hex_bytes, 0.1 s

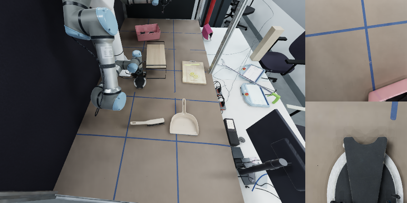R -138 982 942, 0 100 1, -100 0 -5, 64. L 135 768 1957, 0 100 5, -21 5 -98, 87. Camera 1014, -1 83 56, 100 1 0

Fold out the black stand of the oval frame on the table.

80080080D800800800462800800800800800800000
